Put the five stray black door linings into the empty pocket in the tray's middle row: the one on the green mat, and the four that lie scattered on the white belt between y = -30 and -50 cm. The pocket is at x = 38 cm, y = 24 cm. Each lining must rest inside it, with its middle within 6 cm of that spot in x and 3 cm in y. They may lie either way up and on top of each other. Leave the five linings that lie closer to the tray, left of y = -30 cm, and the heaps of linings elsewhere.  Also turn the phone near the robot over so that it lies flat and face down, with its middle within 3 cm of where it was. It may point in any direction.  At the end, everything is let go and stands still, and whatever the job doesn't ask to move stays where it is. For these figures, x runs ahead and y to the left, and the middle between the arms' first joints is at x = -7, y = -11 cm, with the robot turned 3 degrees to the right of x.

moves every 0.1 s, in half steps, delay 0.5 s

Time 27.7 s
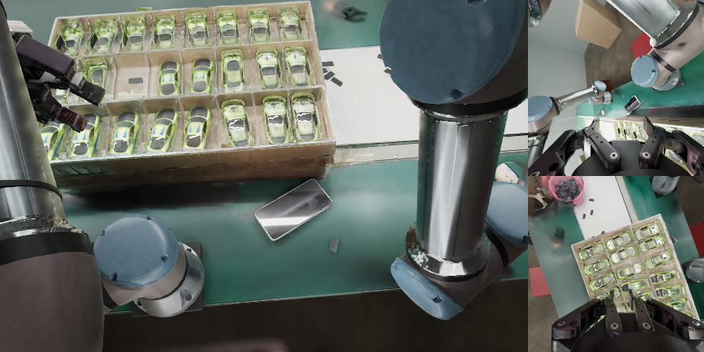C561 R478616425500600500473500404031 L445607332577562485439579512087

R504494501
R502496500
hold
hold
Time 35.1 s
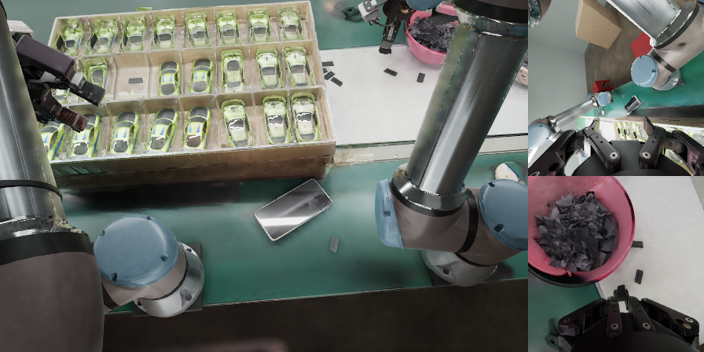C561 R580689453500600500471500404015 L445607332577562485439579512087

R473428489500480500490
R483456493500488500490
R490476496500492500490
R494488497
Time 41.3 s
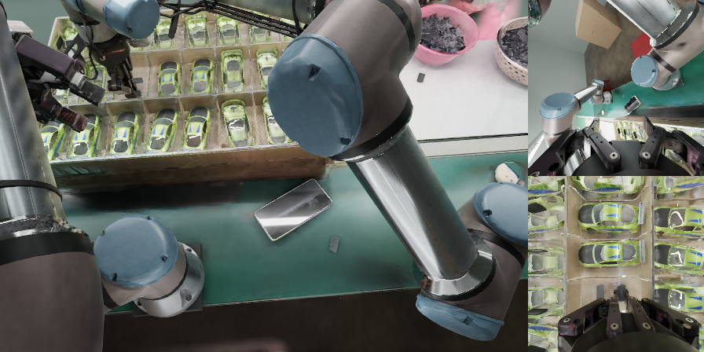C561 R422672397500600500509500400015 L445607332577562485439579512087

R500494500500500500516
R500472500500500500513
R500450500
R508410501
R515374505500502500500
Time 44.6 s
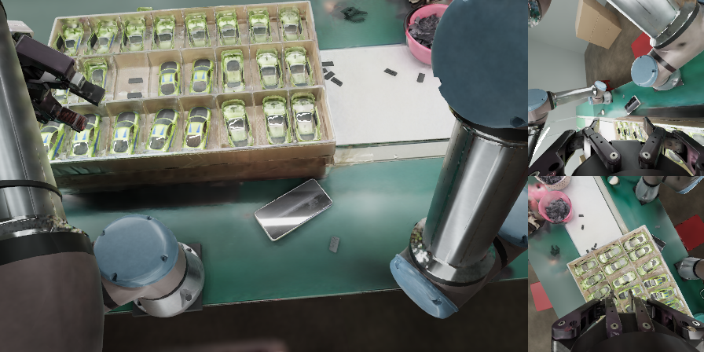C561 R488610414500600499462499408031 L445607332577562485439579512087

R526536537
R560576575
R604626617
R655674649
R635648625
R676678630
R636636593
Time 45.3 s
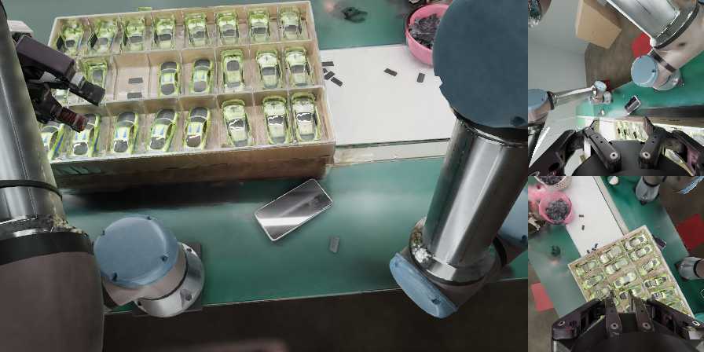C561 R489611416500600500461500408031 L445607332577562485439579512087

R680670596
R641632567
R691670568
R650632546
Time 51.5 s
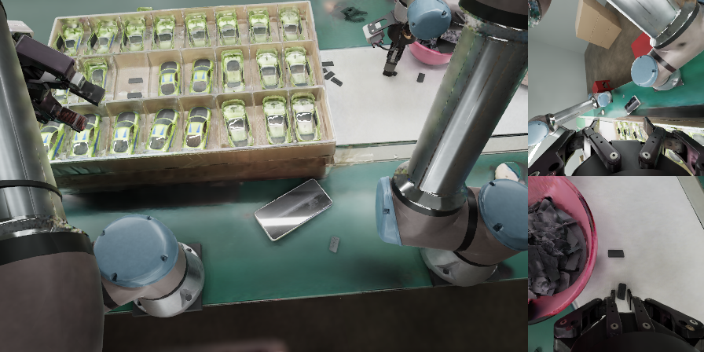C561 R584698440500600500462500408023 L445607332577562485439579512087

R498492500500500500492
R498470500
R496448499500498500490
R474414496502486500490
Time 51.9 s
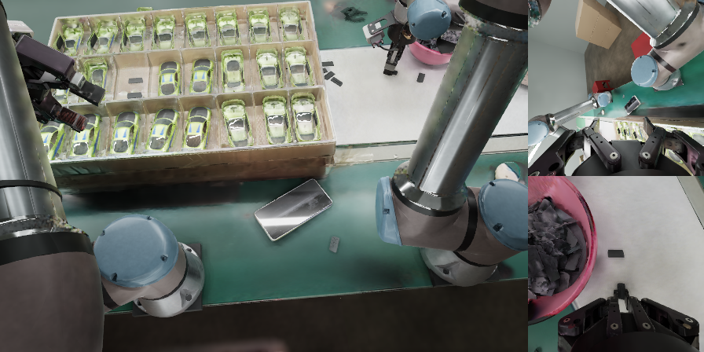C561 R584698440500600500462500408015 L445607332577562485439579512087

R453386492502476500490
R429366486502466500490
R416354483500458500490
R410352480500456500490
R408354480500456500490
R422378482500462500490
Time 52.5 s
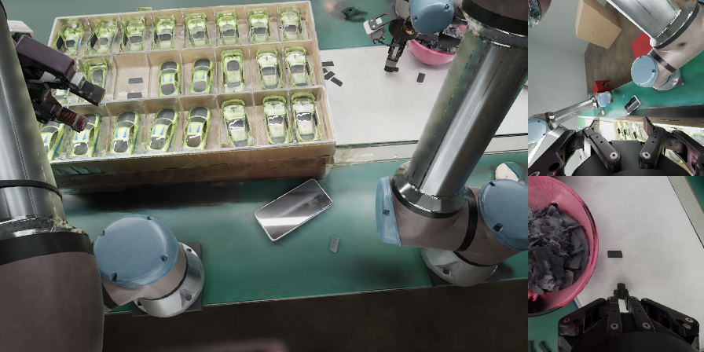C561 R583693439500600499463500407015 L445607332577562485439579512087

R438400485500470500490
R459432491502480500490
R475458494502488500490
R486476498502494500490
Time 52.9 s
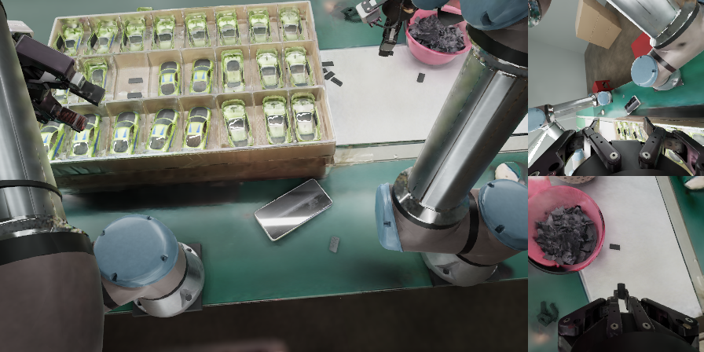C561 R574677438500600500478500402015 L445607332577562485439579512087

R494486499
R496492501
R498494502
R498496502
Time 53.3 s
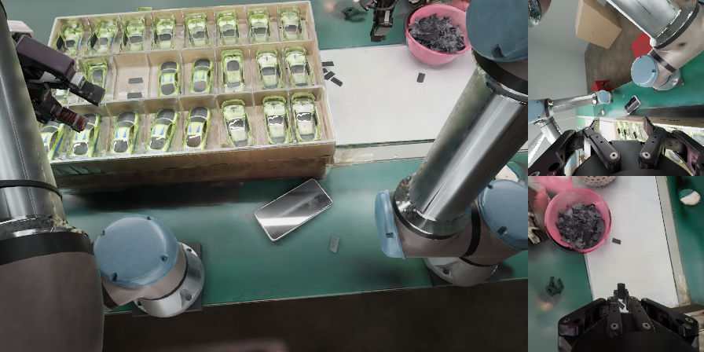C561 R566665436500600499491499400015 L445607332577562485439579512087

hold
hold
hold
R491498505
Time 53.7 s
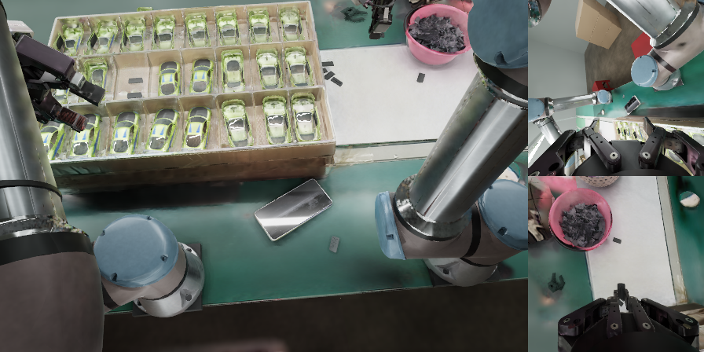C561 R565663435500600500493500400015 L445607332577562485439579512087

R460492518500498500490
R412482538
R350474555498494500490
R282466564498492500490
R214464560498490500490
R261472544500492500490
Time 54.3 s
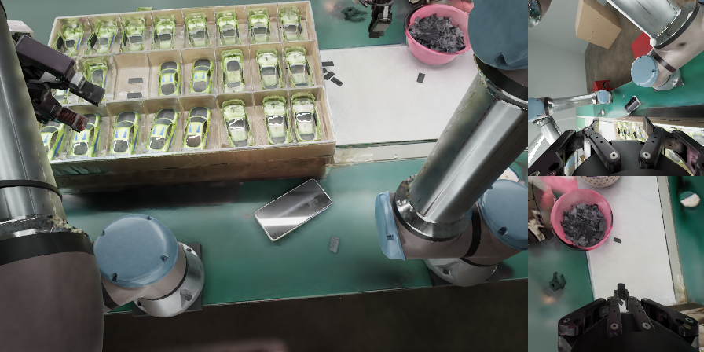C561 R564662436500600500493500400015 L445607332577562485439579512087

R214476524500490500490
R285486510500494500490
R228486485500492500490
R292492482
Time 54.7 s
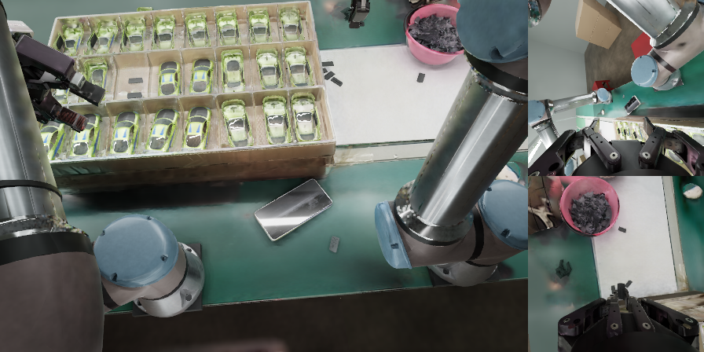C561 R549659442500600500495500400015 L445607332577562485439579512087

R228494453498492500490
R290498458498494500490
R232502421498492500490
R293506432
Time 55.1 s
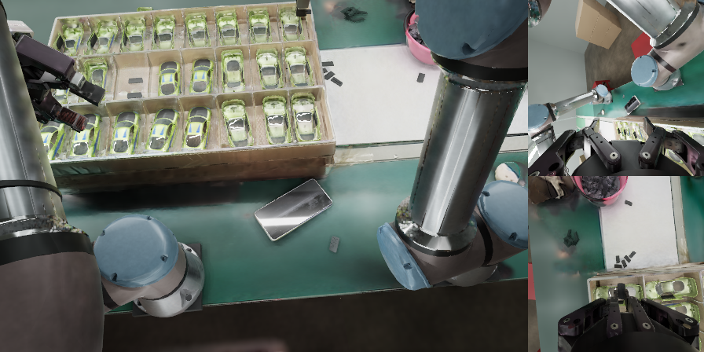C561 R517655446500600500499500400015 L445607332577562485439579512087

R245510391500492500490
R307510410
R270514373500494500490
R327514397
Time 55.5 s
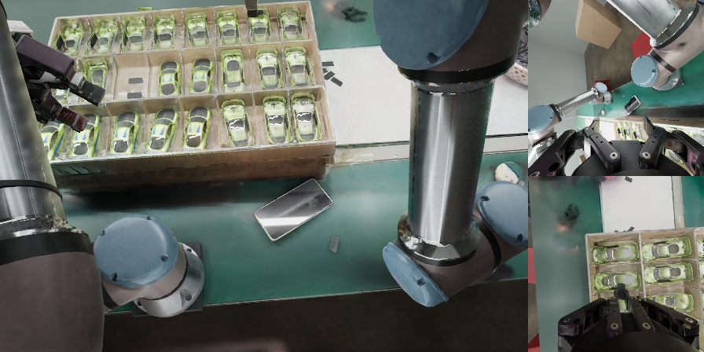C561 R489654443500600500502500400015 L445607332577562485439579512087

R304518367500494498490
R301522348500494498490
R343518373
R357520374
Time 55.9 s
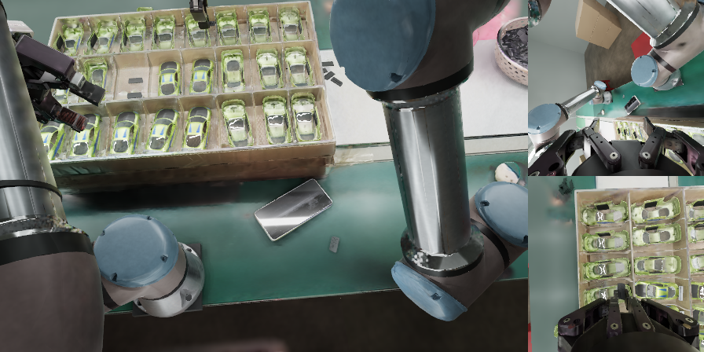C561 R461654432500600500505500400015 L445607332577562485439579512087

R393516400
R427514429
R455510456
R478508476
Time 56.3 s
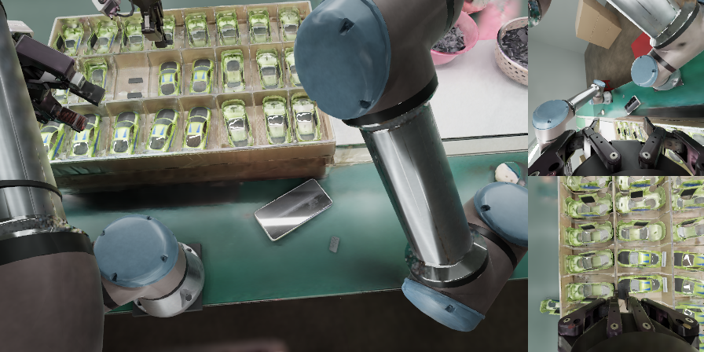C561 R437655417500600500507500400015 L445607332577562485439579512087

R490508488
R497506495
R498506498
R500506500
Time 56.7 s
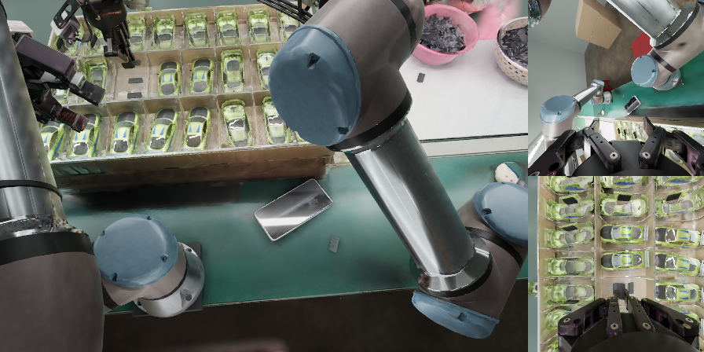C561 R423657405500600500509500400015 L445607332577562485439579512087

R500504502
hold
hold
hold
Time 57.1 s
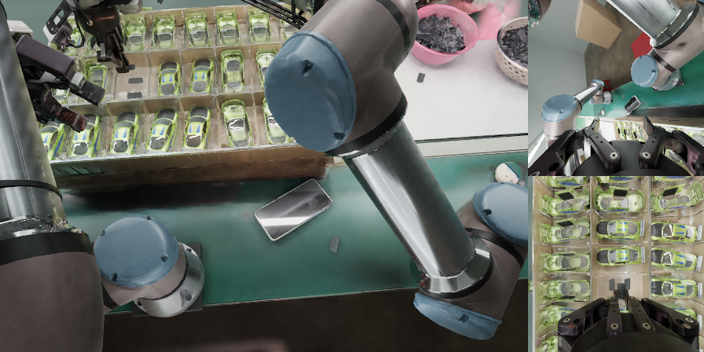C561 R421657402500600500509500400015 L445607332577562485439579512087

hold
R500526500
R500576500
R502602500
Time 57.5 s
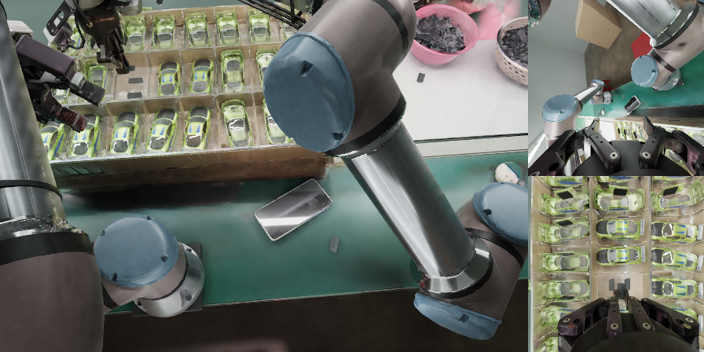C561 R421658402500600500509500400015 L445607332577562485439579512087

R502592500
R502566500
R502538498
R500520498
R500510498
R500506500
hold
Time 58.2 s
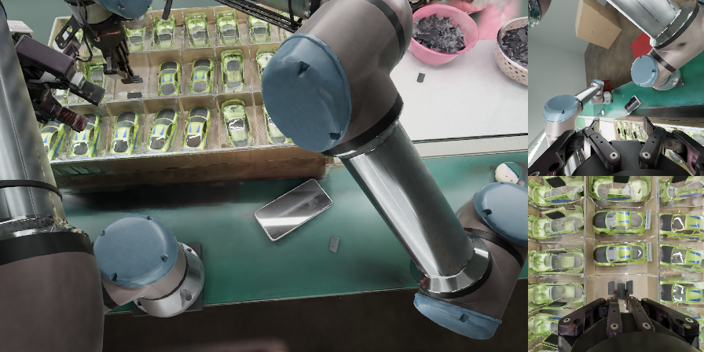C561 R421667402500600500509500400015 L445607332577562485439579512087

hold
hold
hold
hold
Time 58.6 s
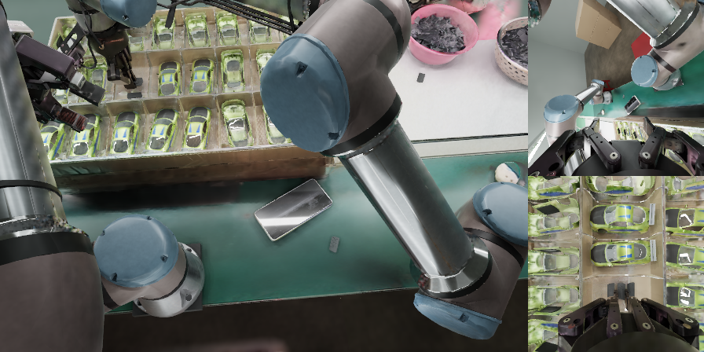C561 R421670402500600500509500400015 L445607332577562485439579512087

R500498500500498500514
R500498500500498500512
R500496500500498500512
R500494500500500500512
R500478500500500500511
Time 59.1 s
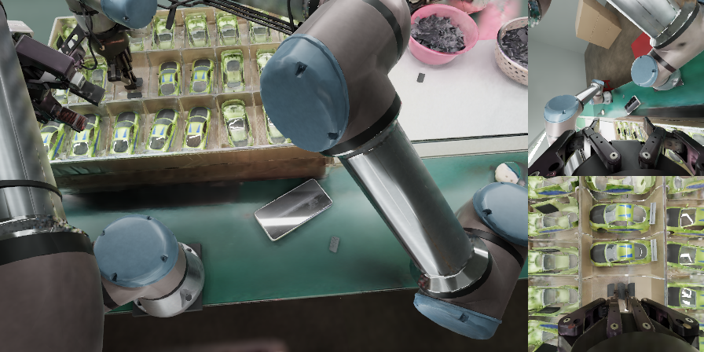C561 R421671402500600500509500400015 L445607332577562485439579512087

R500460500
R500430500
R500404500
R500404500
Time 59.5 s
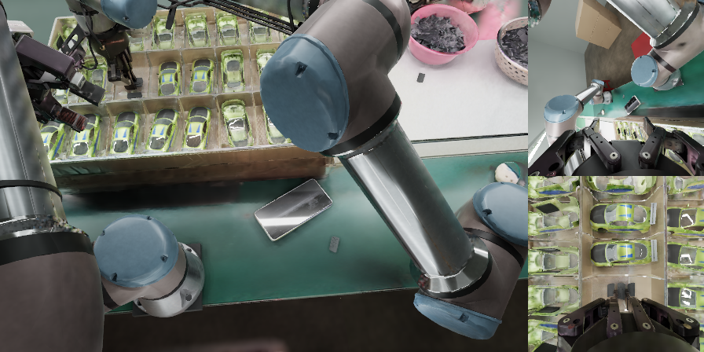C561 R421671402500600500509500400022 L445607332577562485439579512087

R500414500
R500438500
R500460500
R500476500
